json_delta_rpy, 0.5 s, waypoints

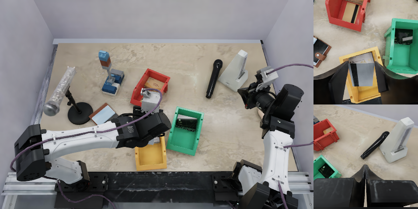R 298 -307 226, 87 41 -28, 42 -91 -2, 0. L 196 40 156, 75 -15 -64, -18 -98 1, 53. Camera -163 15 958, 48 0 -88, 0 -100 0

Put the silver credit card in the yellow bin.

{"right": {"position": {"x": 0.0, "y": 0.0, "z": -0.1}, "rotation": {"roll": 0.0, "pitch": 0.1, "yaw": 0.0}}, "left": {"position": {"x": -1.6, "y": 1.5, "z": -73.8}, "rotation": {"roll": 1.6, "pitch": -0.3, "yaw": 1.1}, "grip": 0.54}}
